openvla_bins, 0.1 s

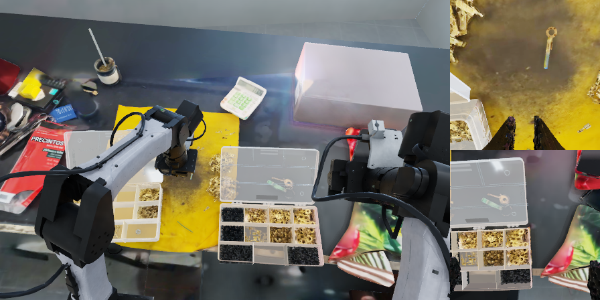R 253 60 533, 3 4 100, 99 12 -3, 94. L -128 64 781, -4 48 88, 99 11 -1, 17. Camera 800, 2 -49 -87

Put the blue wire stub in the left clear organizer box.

128 128 128 128 128 128 255 128 130 133 127 129 128 44
